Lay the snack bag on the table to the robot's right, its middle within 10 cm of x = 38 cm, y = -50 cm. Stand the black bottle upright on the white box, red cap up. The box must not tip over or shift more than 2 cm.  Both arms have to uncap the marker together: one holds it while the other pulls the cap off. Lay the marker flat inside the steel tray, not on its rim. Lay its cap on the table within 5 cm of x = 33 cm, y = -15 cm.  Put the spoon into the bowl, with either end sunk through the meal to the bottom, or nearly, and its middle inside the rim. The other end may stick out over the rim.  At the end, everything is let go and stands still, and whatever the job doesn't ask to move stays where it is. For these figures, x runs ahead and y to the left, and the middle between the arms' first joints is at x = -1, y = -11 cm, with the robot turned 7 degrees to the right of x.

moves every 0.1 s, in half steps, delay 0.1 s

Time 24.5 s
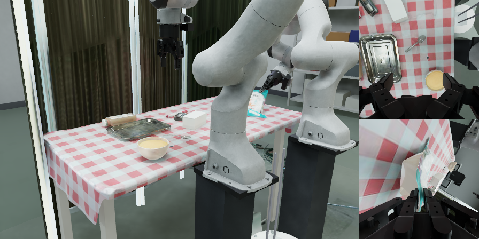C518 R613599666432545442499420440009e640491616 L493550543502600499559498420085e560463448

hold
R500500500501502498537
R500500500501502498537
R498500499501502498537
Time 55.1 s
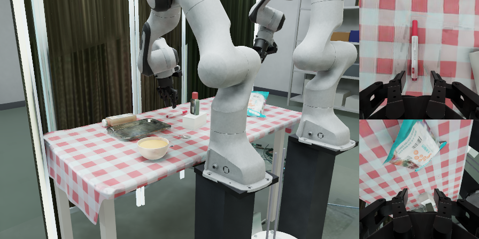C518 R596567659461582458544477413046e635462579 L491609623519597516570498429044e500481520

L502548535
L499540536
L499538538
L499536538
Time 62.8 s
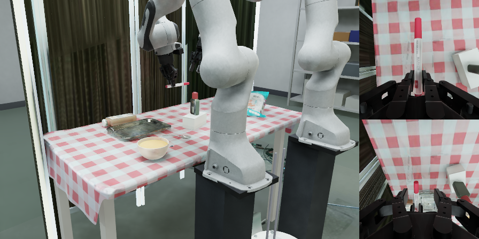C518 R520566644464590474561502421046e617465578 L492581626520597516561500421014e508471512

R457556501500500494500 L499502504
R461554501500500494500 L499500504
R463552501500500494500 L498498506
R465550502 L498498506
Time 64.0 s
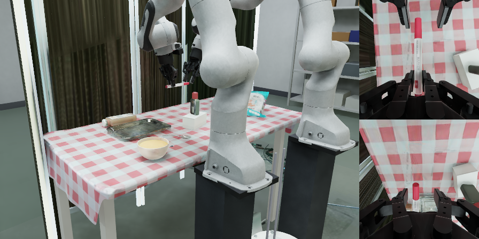C518 R512579639465590474562502422046e610469581 L492581626521596516561500421014e507472512

R481528510
R483524511
R483520511
R485518511
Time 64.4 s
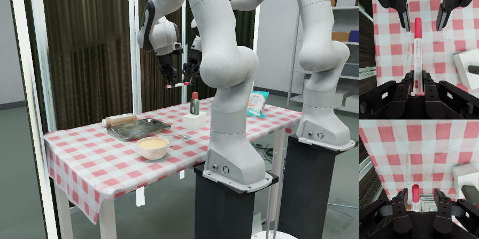C518 R511581639465590474562502422046e610470582 L492581626521596516561500421014e507472512

R485516511
R487514512
R492508510
R498502506
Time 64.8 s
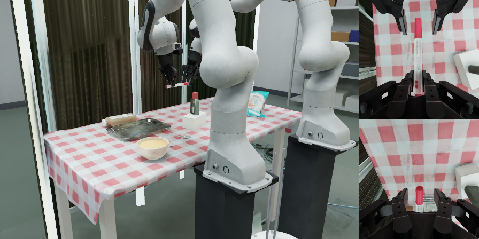C518 R509583640466591474562500421046e608471584 L492581626521596516561500421014e507472512

hold
R505494498
R506494496
R507494494
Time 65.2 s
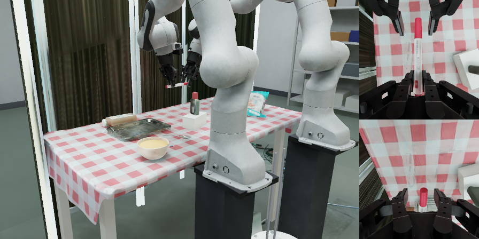C518 R509584641467591474562501421046e607472585 L492581626521596516561500421014e507472512

R507494494
R507494494
R507494494
R506494496
R506494496
R505496498
R507498498
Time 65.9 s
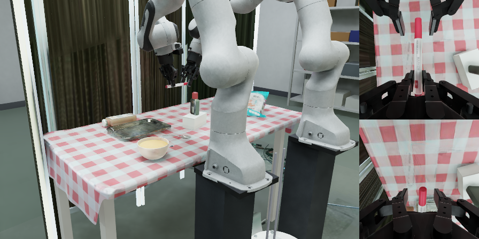C518 R509583640467591474562500421046e607472585 L492581626521596516561500421014e507472512

R507500498
R507502498
R505504498
R505504498
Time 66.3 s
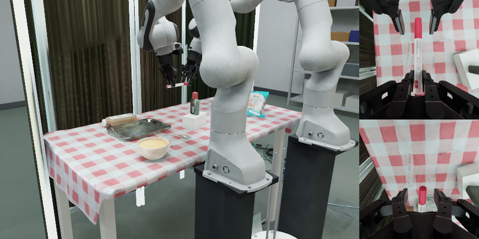C518 R509583640467591474562500421046e607472584 L492581626521596516561500421014e507472512

R503502497
hold
hold
hold
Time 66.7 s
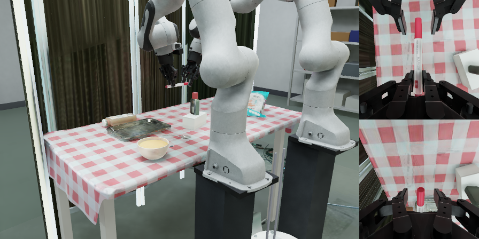C518 R510583640467591474562500421046e607472584 L492581626521596516561500421014e507472512

hold
hold
hold
hold
R497502501500500500460
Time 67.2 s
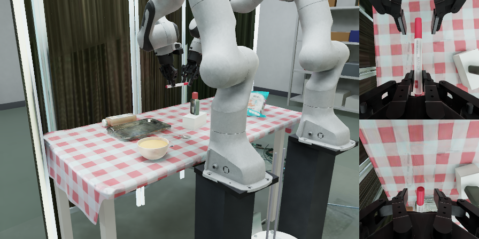C518 R510583640467591474562500421046e607472584 L492581626521596516561500421014e507472512

R497502501500500500460
R497502501500500500460
R497502501500500500471
R497502501500500500486
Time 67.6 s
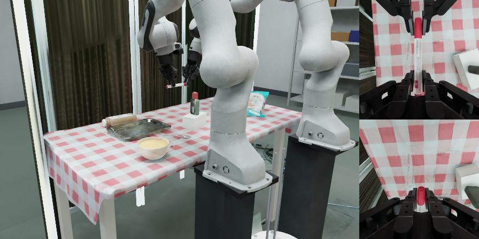C518 R510583640467591474562500421014e608472584 L492581626521597516561499421014e507472512

R497502501500500500487
R497502501500500500487
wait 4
R499502502
R501502503 L496500499
R506502507 L494500498
R511502511 L493500495
R521502518 L488500491
R531502526 L483500487
R531502526 L483500487
R537502531 L480500486
R544502536 L477500483
R549502540 L473500481
R552502543 L472500479
R555502546 L468500477
R558500550 L467500475
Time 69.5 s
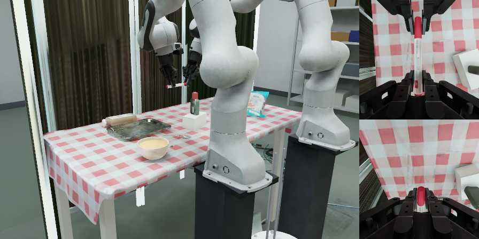C518 R511583641467591474561500421014e608472584 L492581626521597515561499421014e507472512

R549498535 L474498478
R531496514 L489496483
R518494498 L499494487
R510494491497494501490 L502494488
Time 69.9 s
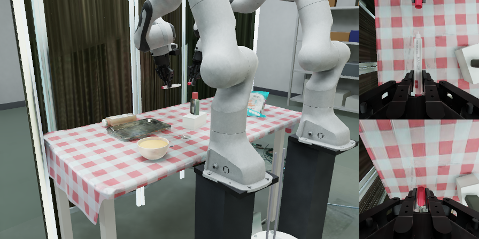C518 R517584648467591476559500420014e609472586 L487582624520597516563500422014e506472511

R510494491497494501490 L504494489
R510494491497494501490 L504494489
R510494491497494501490 L504494489
R509494493 L504494489
R508492496 L504494489
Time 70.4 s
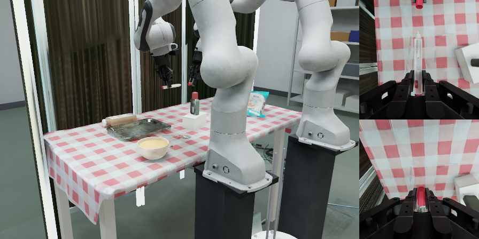C518 R517584647467591475561500421014e609472586 L487582624520597516562500421014e506472511

R507492498 L503494491
R503494499 L504496495
R501496498 L503498497
R497500497 L504500501
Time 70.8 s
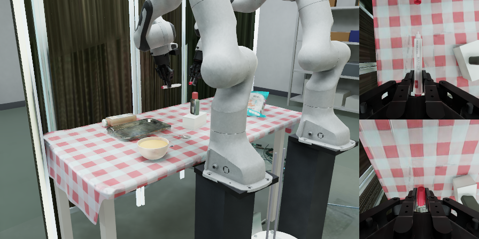C518 R519583647467591474562500421014e610471586 L487581623520597515561500421014e507471510

R497502497 L503500503
L503500503
hold
hold
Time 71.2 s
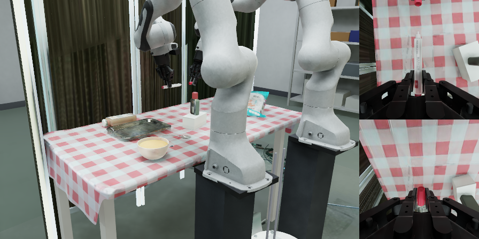C518 R519583647467591474562499422014e610471585 L488581623520597516561500421014e507471510

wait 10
R505500493 L494504493
R514502484 L487508484
R534504461503502499490 L472516462
R554504441 L458524442
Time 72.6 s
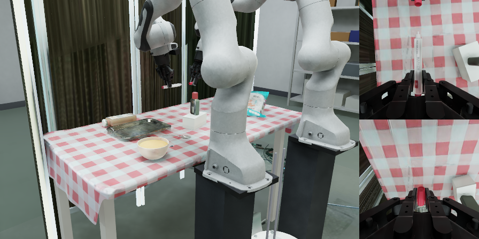C518 R519583647467591474562500421014e610471585 L488581622521597516561500421014e507471510

R553498439 L458524442
R563494429503500499490 L455524432
R566492426504498500490 L454524429
R572494420505498498490 L454524423
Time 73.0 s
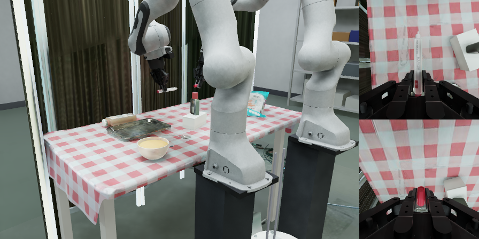C518 R526585639469592475561499421014e614467580 L481585614523596515561498421014e505470507

R559494434 L464518437502498505490
R558494432 L462518435502498505490
R559496428504500500490 L459518433502498505490
R564500421 L455522426502498505490
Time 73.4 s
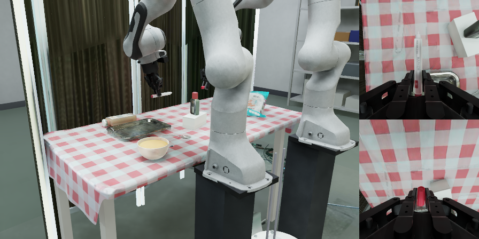C518 R534585630470592476561499421014e619462573 L475589605523596515561498421014e505469503

R549498437 L464518442502498505490
R541502430504500500490 L460520436502498505490
R532504425505498498490 L459522433
R530512415 L453524425
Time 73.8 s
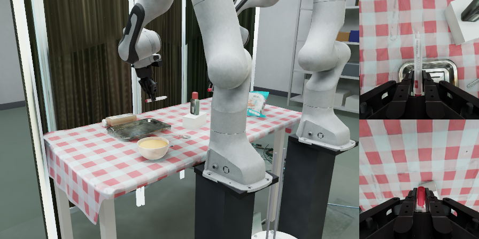C518 R542587622472593477561499421014e624459566 L469592596523596515561498421014e504468500

R521508431 L462518441500498506490
R513512426504500500490 L459520438500498506490e511490487
R505516423504502500490 L458520435500498506490
R499524410505502498490 L452524429502498507490
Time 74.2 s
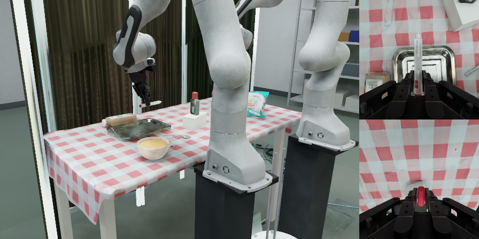C518 R545590612473594478562499422014e626458561 L463596587523596515561498421014e503468497

R499518427 L463518444502498507490
R496520424 L468526448
R495520423503504497490 L471534453
R491524416503504497490 L469542452
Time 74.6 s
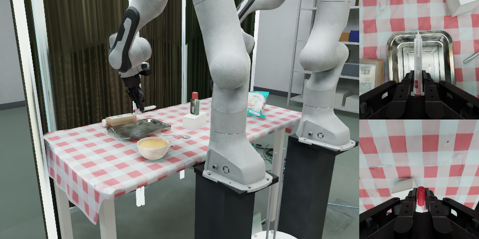C518 R544595601475594479563500422014e626458558 L458600579522596515561498421014e502468496

R492518429 L475538463
R492528429 L479550471
R492540431503504499490 L482562480
R493546433 L483570487
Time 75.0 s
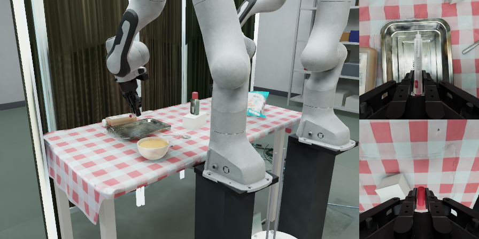C518 R544598592476595481563500422014e625458556 L455603573521597515562499421014e501468495

R492564441501502496490 L488572493
R490574453 L488570498
R488576468 L490560503
R486562480 L492546505
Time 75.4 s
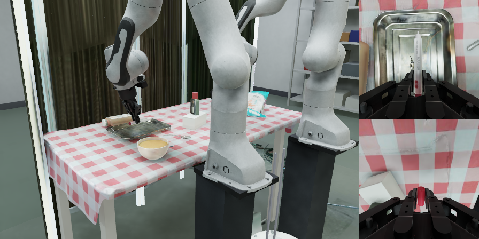C518 R544604583476596483562502421014e622458556 L454611571522596516563499422014e496471495

R485556488 L491536507
R479546494 L488528508
R474542495 L488524508
R472538496 L486524508
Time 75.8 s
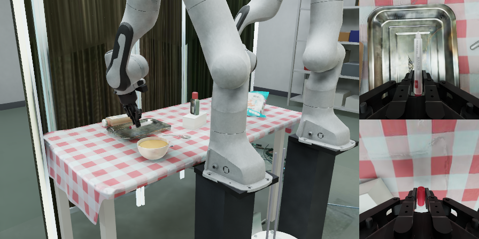C518 R546612581478596483561501421014e616461560 L455615571522596516563499422014e493473496

R472534496 L488524508
R474532497 L488524508
R474532497 L488524508
R475530497 L488524508
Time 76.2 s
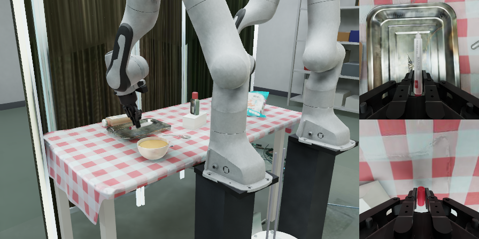C518 R546615581478596483561501421014e612462563 L455616570522596516563499422014e493474496

R475528497 L488522508
R475526497 L488520508
R475520499 L486518508
R477516500 L486518510
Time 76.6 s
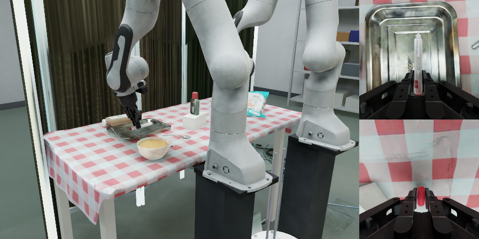C518 R546618581478596483562501421014e610464565 L455617570522596516562499422014e492474497

R477514500 L490516509
R477512500 L492512510
R477512500 L495506507
R479512499 L496500505
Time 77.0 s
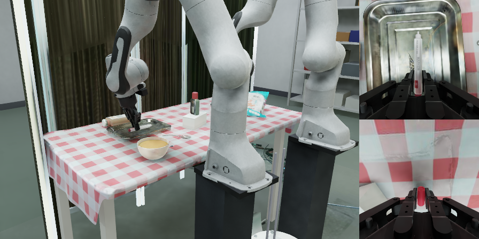C518 R545618581477596483562501421014e609464566 L454619571520597516561500421014e491476498

R485510501 L497496501
R493508502 L498496499
L501496498
L503496497
